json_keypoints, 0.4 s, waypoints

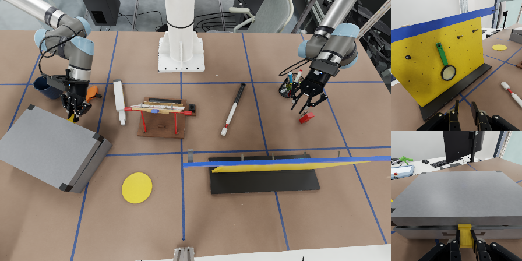R 452 -465 95, 66 -34 -67, -45 -89 1, 25. L 496 458 195, 66 -45 -60, -64 -75 -15, 30. Camera 849 3 804, -41 7 -91, 6 100 5
{"right": {"points": [372.7, -424.2, 175.0, 462.2, -444.6, 94.4, 441.8, -485.1, 94.8]}, "left": {"points": [416.3, 511.2, 267.8, 479.5, 438.8, 191.7, 511.7, 476.4, 199.1]}}

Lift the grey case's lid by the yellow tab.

{"right": {"points": [412.3, -446.8, 284.8, 476.0, -466.9, 184.6, 466.9, -485.0, 184.5]}, "left": {"points": [315.3, 596.4, 269.9, 314.7, 522.3, 172.2, 363.7, 530.5, 178.5]}}
